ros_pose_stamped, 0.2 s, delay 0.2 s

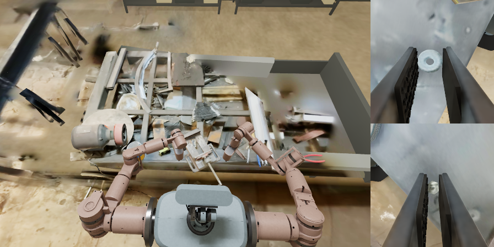R 474 -223 14, 0 1 -100, 81 -59 0, 8. L 474 129 12, 1 1 -100, -94 -34 -1, 19. Camera -89 38 1318, 54 3 -84, 4 -100 -1
right_pose: {position: {x: 0.4742, y: -0.2231, z: 0.0144}, orientation: {x: -0.891, y: -0.455, z: -0.004, w: 0.003}}
right_gripper: {position: 0.0079}
left_pose: {position: {x: 0.4745, y: 0.1287, z: 0.0123}, orientation: {x: -0.818, y: 0.575, z: 0.000, w: 0.005}}
left_gripper: {position: 0.0186}

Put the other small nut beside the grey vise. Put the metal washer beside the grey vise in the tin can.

right_pose: {position: {x: 0.4745, y: -0.2233, z: 0.0199}, orientation: {x: -0.890, y: -0.455, z: -0.005, w: 0.003}}
right_gripper: {position: 0.0012}
left_pose: {position: {x: 0.4741, y: 0.1292, z: 0.0167}, orientation: {x: -0.818, y: 0.576, z: 0.000, w: 0.005}}
left_gripper: {position: 0.0119}
